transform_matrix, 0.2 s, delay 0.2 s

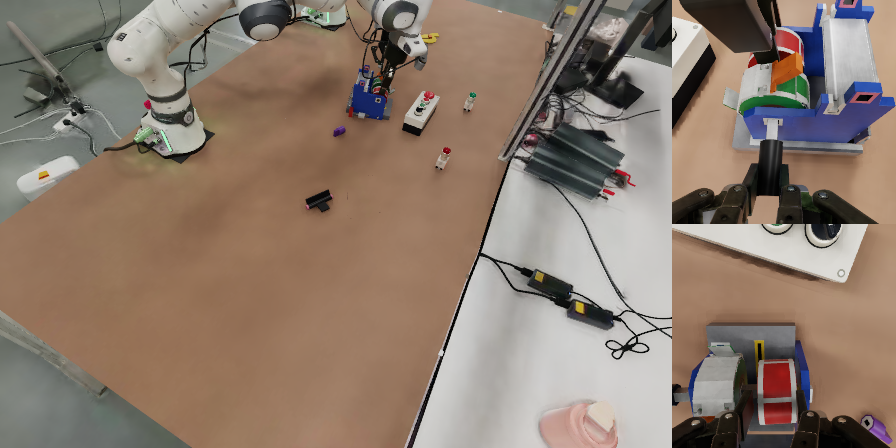R 499 -33 114, -15 -6 -99, 31 -95 1, 40. L 453 91 93, 14 -50 -85, -95 -31 2, 20. Camera 859 -1163 863, -24 55 -80, 88 47 6
right matrix: 0.939 0.309 -0.150 0.499 0.303 -0.951 -0.059 -0.033 -0.161 0.010 -0.987 0.114; gripper: 0.040
left matrix: 0.278 -0.950 0.144 0.453 -0.808 -0.312 -0.499 0.091 0.519 0.023 -0.854 0.093; gripper: 0.020

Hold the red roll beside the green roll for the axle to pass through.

right matrix: 0.938 0.311 -0.153 0.499 0.306 -0.950 -0.054 -0.033 -0.163 0.004 -0.987 0.114
left matrix: 0.265 -0.952 0.151 0.451 -0.785 -0.304 -0.539 0.094 0.559 0.024 -0.829 0.092; gripper: 0.000
